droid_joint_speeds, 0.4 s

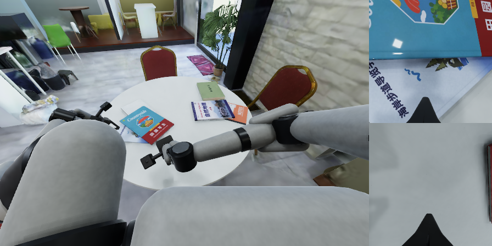R joints -50 8 -95 -110 -27 68 -38, 374 142 77, 41 23 -88, 74 49 47, 0. L joints -9 55 6 -82 15 30 -76, 522 419 78, 33 -59 -74, -65 -71 27, 0. Torso joints 580. Base. Camera 64 60 590, 69 0 -72, 0 -100 0

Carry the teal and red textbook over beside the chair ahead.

[0.00, 0.00, 0.00, 0.00, 0.00, 0.00, 0.00, 1.00, 0.00, 0.00, 0.00, 0.00, 0.00, 0.00, 0.00, 1.00, 0.000, 0.044, 0.024, -0.043]
